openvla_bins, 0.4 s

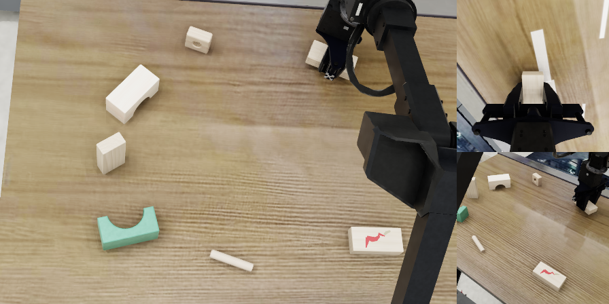R 128 -114 862, -15 40 90, -34 84 -43, 27. Camera 738, 15 -40 -90

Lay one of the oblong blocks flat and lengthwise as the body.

128 128 128 128 128 128 74
